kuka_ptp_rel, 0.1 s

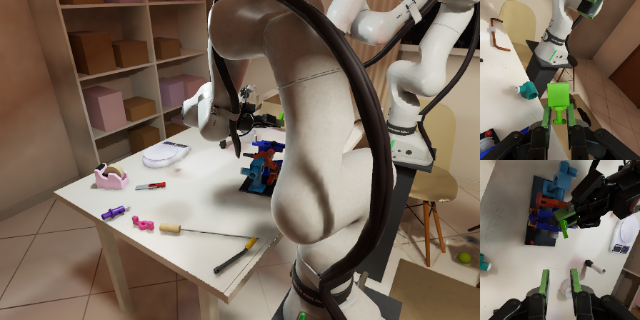R joints 45 -25 8 -144 -2 145 -62, 316 -75 349, 34 30 -89, 80 42 44, 24. L joints -19 25 -11 -114 -70 96 110, 348 8 233, -62 -75 -23, -74 46 49, 17. Camera -104 936 642, 49 -73 -48, -83 -55 -1

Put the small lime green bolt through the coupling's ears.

R: PTP_REL {A1 0.22, A2 0.74, A3 0.02, A4 0.14, A5 -0.07, A6 0.65, A7 -0.95}
R: GRIP(24.0)
L: GRIP(0.0)
